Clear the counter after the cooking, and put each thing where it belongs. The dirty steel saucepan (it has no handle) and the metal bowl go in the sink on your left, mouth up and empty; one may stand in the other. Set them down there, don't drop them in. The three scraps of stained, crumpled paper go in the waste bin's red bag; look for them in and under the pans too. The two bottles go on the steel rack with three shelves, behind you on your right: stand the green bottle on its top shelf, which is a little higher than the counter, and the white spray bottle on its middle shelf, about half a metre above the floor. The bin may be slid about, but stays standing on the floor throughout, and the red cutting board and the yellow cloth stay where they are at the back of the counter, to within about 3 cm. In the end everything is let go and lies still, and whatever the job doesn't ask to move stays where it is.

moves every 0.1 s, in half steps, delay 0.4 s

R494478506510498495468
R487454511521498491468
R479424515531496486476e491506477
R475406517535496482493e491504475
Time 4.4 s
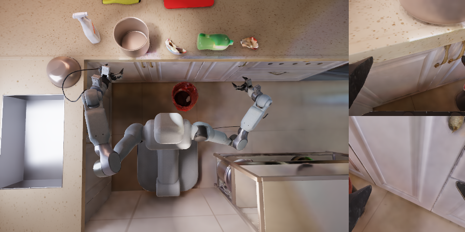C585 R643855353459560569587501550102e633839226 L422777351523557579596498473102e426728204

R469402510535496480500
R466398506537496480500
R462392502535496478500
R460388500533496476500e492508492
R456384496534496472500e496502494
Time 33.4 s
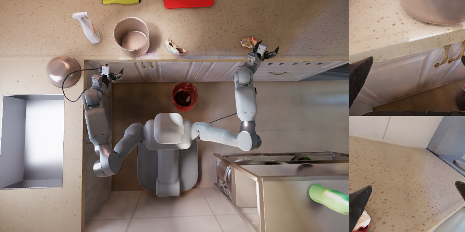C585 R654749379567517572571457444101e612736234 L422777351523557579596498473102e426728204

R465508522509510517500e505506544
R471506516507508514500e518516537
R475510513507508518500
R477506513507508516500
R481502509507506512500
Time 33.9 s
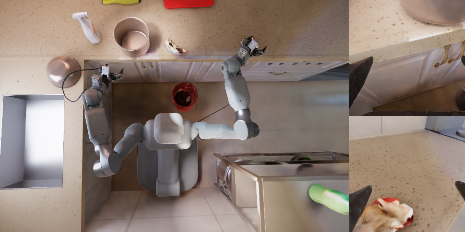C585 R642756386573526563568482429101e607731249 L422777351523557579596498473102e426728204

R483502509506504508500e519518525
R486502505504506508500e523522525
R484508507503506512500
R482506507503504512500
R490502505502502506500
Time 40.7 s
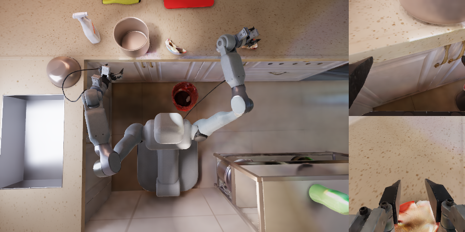C585 R647765395585541534537500407031e606740282 L422777351523557579596498473102e426728204

R500500500500500500504
R500500500500500500504
hold
R500500500500500500504
R500500500500500500504
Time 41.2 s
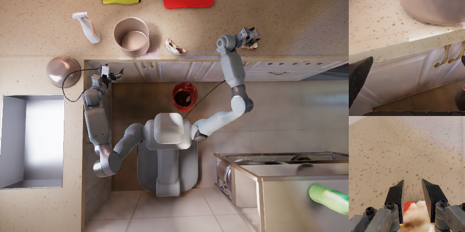C585 R647765395585541534537500407023e606740282 L422777351523557579596498473102e426728204

hold
R500500500500500500504
hold
R500500500500500500504
R500500500500500500504
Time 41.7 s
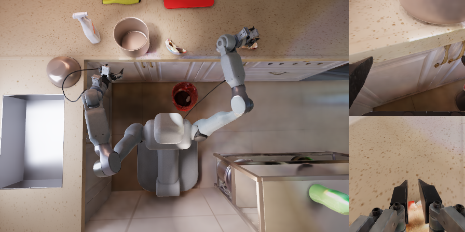C585 R647765395585541534537500407014e606740282 L422777351523557579596498473102e426728204

hold
R500500500500500500504
R500500500500500500504
hold
R500500500500500500504
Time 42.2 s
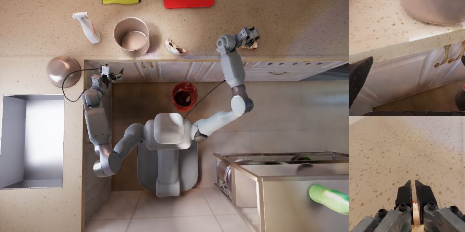C585 R647765395585541534537500407006e606740282 L422777351523557579596498473102e426728204

hold
hold
R476496491502490498540
R457492484502480498540
R453492481502478498540
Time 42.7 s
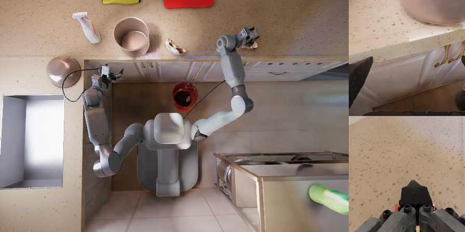C585 R647765395585541534537500407000e606740281 L422777351523557579596498473102e426728204

R463494486500484498540
R469496490500486498540
R474496491502488498540
R478496491502490500534
R480498495500492500521
R482496495500492500510
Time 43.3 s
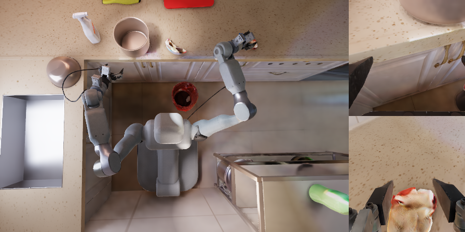C585 R638764392580539546550500414067e610739273 L422777351523557579596498473102e426728204

R484498495502492500500
R484496495502492500500
R484498495502494500500e499494482
R490496497e497492488
hold
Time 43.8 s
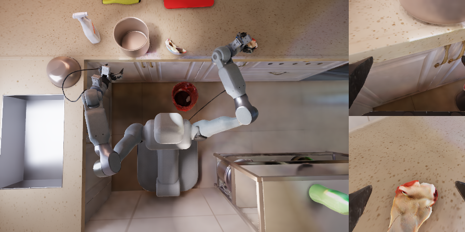C585 R634764390577538551556500417101e612739269 L422777351523557579596498473102e426728204

R504502498
R504502498
hold
hold
hold
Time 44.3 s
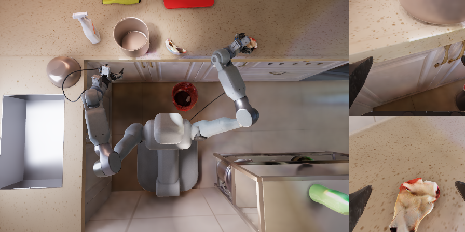C585 R631763390575538554558501419101e613739267 L422777351523557579596498473102e426728204

R512518505498504500500
R522536507498506502500
R533556512496510504500
R535558514498512504500
R533554514498512504500
R522538509498508502500
R518528507498506502500
R516524507498506502500
R516524507498506500500
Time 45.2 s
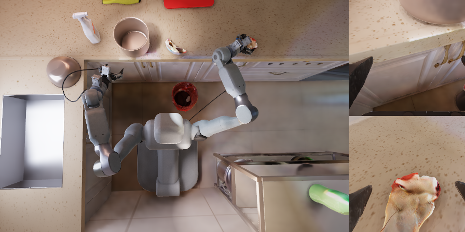C585 R637772392578540549553501415101e613740271 L422777351523557579596498473102e426728204

R512520507498504500500
R508514504
R508512504500504500500
R510514505
R510516505498504502500
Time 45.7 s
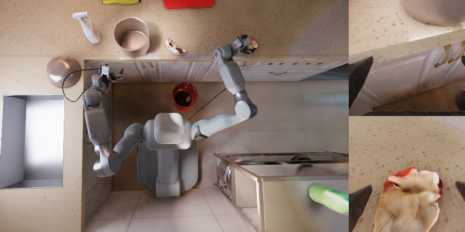C585 R642779394580542544548500412101e613742275 L422777351523557579596498473102e426728204

R510514505
R506508504
R500504504
hold
hold
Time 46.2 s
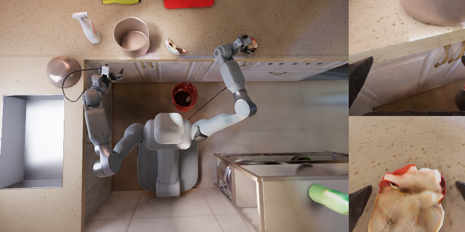C585 R644782394580543542546500411101e612743277 L422777351523557579596498473102e426728204

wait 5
R500500500500502500494
R500500500500502500494
R500500500500500500488
R500498498500500500488
R500498498500500500488
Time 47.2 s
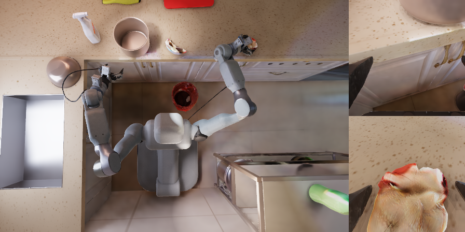C585 R644783395580543541546500411100e612743278 L422777351523557579596498473102e426728204

R500498500500500500488
R500498500500500500488
R500500500500500500488
R500500500500500500488
R500500500500500500488
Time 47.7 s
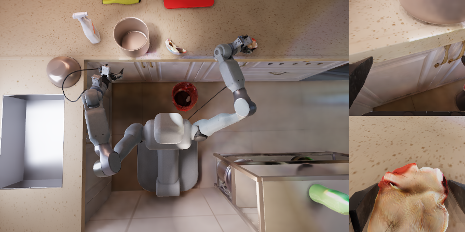C585 R644783395581543541545500411084e612743278 L422777351523557579596498473102e426728204

R500500500500500500488
R500500500500500500488
R500500500500500500488
R500500500500500500488
R500500500500500500488
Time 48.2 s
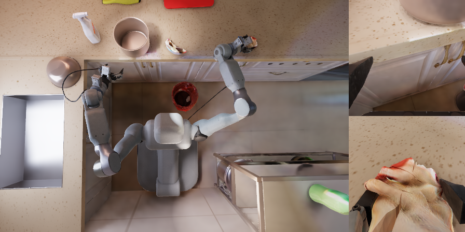C585 R644783395581543541545500411063e612743278 L422777351523557579596498473102e426728204

R500500500500500500488
R500500500500500500488
R500500500500500500488
R500500500500500500488
R500500500500500500488
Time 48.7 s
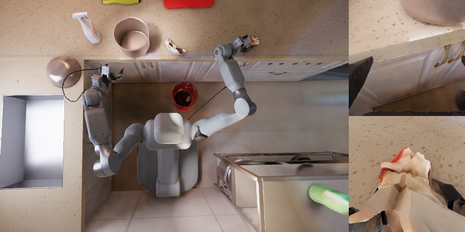C585 R644783395581543541545500411047e612743278 L422777351523557579596498473102e426728204

R500500500500500500494
R500500500500500500494
R502476500500500500494
R504454500500500500504
R506422502
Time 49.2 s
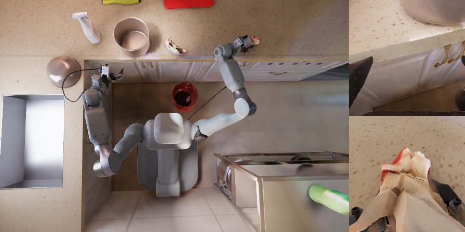C585 R644783395581543541545500411042e612743278 L422777351523557579596498473102e426728204

R506408504
R504436504
R500474502e502502502
Re506508504
R498504502
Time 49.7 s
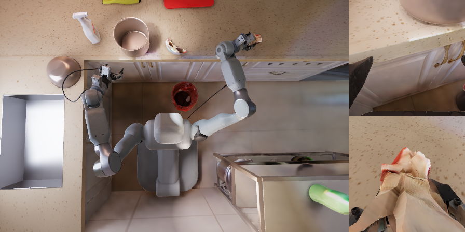C585 R645773395580543541546499411042e611741277 L422777351523557579596498473102e426728204

hold
hold
hold
hold
hold
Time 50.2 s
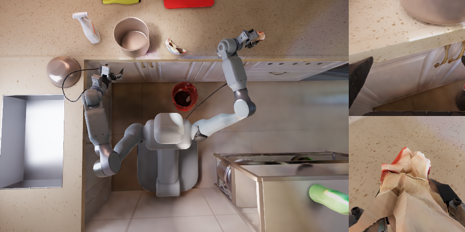C585 R645767395581543541545500411042e610741277 L422777351523557579596498473102e426728204

hold
hold
hold
hold
hold
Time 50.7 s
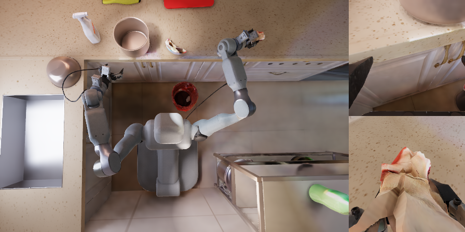C585 R645768395581543541545500411042e611741276 L422777351523557579596498473102e426728204

R494496472494490494500
R485492443489482489500
R485492441490482491500
R481496441491482489500
R478502435489480487500
R472504430487480487500e515496413
R470506430487482489500e503488412
R474506426487482487500
R474508428489482489500
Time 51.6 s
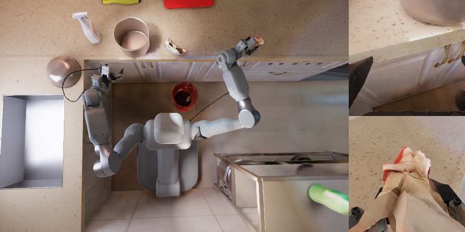C585 R641766384578540549557488419042e617742263 L422777351523557579596498473102e426728204

R470520432486484491500e497498418
R468524436486484491500e481488417
R472524436487484489500
R469536442486484493500
R465548450486484495500e482496435
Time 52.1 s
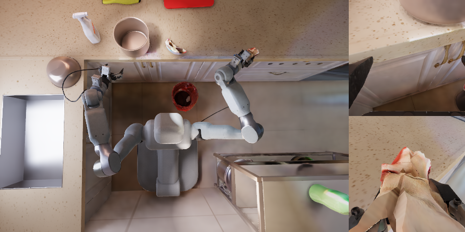C585 R634768367572539557568474431042e621744244 L422777351523557579596498473102e426728204

R464552456486486495500e466484434
R470554460486488495500
R468562468484486499500
R465564474486486501500e472486464
R467566480486488503500e462474472
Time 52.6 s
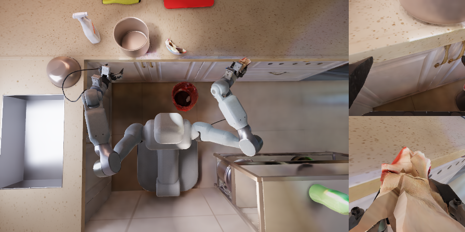C585 R625776354566541562575462446042e619744227 L422777351523557579596498473102e426728204

R473566480486492501500
R471568486486490503500
R467572490486490503500
R466574492486490505500e477476509
R464574494484490505500e469468510
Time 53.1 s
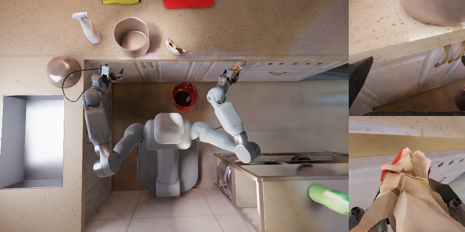C585 R616791348559549564580455460042e613741219 L422777351523557579596498473102e426728204

R472570492484492505500
R468574494486492507500
R466572494488492507500e488480529
R464570496486492507500e480474535
R468570494486494507500
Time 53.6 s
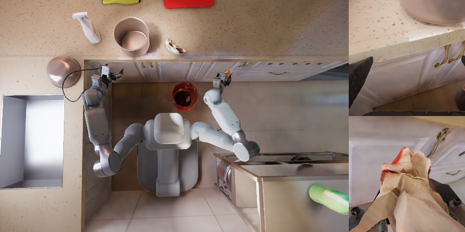C585 R608807346552558563585454473042e610737222 L422777351523557579596498473102e426728204

R466570496486494507500
R460570496488494507500
R460570496487494509500
R460570494487494509500
R460566494487494509500e499494554
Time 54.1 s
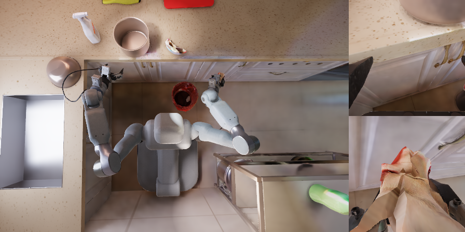C585 R600824346544568559589457483042e609734230 L422777351523557579596498473102e426728204

R458568492487494509500e499498558
R462566492487496509500
R460568492487496509500
R458568492489496509500
R460566492489496509500e516524565
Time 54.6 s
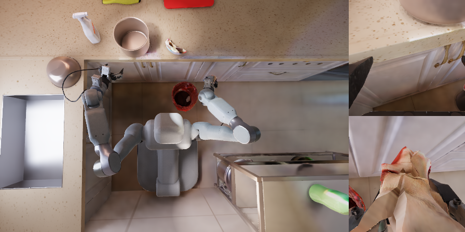C585 R590840345536577553592463491042e610733244 L422777351523557579596498473102e426728204

R461566488489496509500e522530563
R459566488491498510500
R461564488491498510500
R461566486491496510500e512534563
R461564486491498510500e516542563
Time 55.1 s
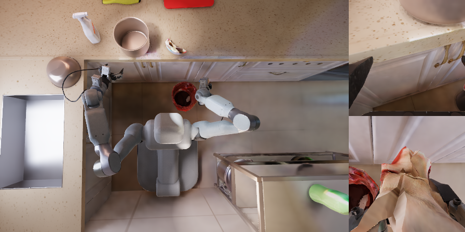C585 R581856343528584547595470498042e611736259 L422777351523557579596498473102e426728204

R461564484491500510500
R461564486491498510500
R461566486491498510500e506548562
R461564484493500510500e511554559
R461564484493500510500
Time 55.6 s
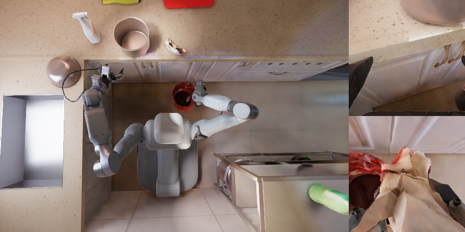C585 R571872340520589542597477501042e614744275 L422777351523557579596498473102e426728204

R461564482491500510500
R463564484493500510500e501556554
R463564486493500510500e505564550
R463568484493502510500
R465566486495500510500
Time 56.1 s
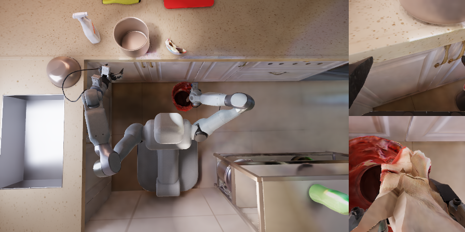C585 R562888337513592536599486502042e614754290 L422777351523557579596498473102e426728204

R465566484496500508500
R465566482494502508500e494568542
R463564484496500508500e498572536
R475568489496502508500
R480572493496502506500
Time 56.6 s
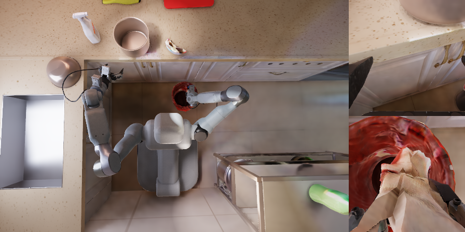C585 R552905333505595532600494502042e612769304 L422777351523557579596498473102e426728204

R486570497
R492570502
R496574506
R499574510
R502574508e485560517
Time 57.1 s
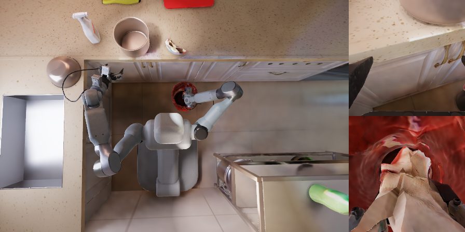C585 R546920331500596529600499502042e609783312 L422777351523557579596498473102e426728204

R502574508e487562513
R500570508
R498544506
R500536508
R498534508
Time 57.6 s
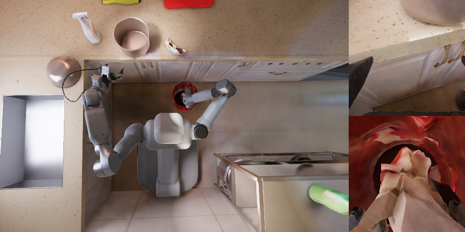C585 R546938333500596529600500502042e604796319 L422777351523557579596498473102e426728204

R500534506
R498528506
R496522506e477506513
R496518504e475502513
R504516502
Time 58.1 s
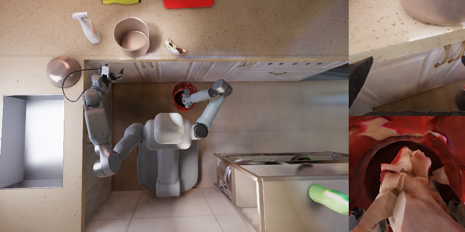C585 R546949334500596529600499502042e601805321 L422777351523557579596498473102e426728204

R508516502
R506518498
R504516498
R504510498e483498509
R504506498e485494509
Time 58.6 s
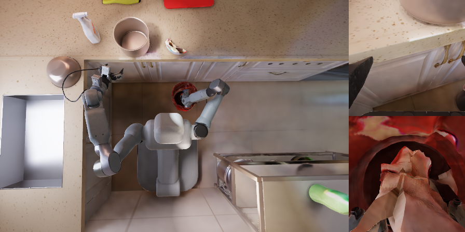C585 R545954335499596529600500502042e597808323 L422777351523557579596498473102e426728204

R506500500
R506500502
R504500502
R504500502
hold
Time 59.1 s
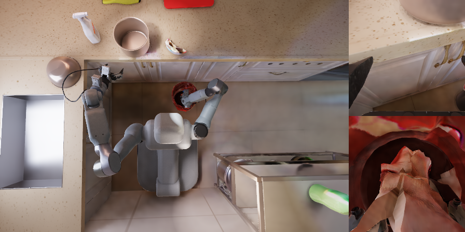C585 R545956335499596529600500502042e595809324 L422777351523557579596498473102e426728204

hold
hold
hold
R500500500500500500540
R500500500500500500540
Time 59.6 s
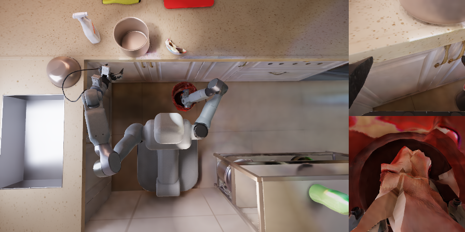C585 R545956335500596529600500502042e595809324 L422777351523557579596498473102e426728204

R500500500500500500540
R500500500500500500520
R500500500500500500509
hold
hold
hold
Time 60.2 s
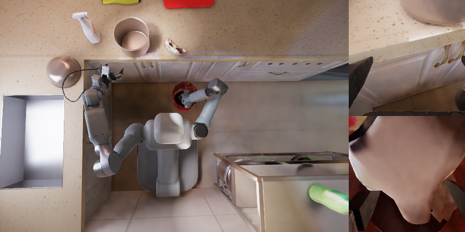C585 R545956335500596529600500502088e595809324 L422777351523557579596498473102e426728204

hold
R500476498
R500452498
R500416494
R503396490
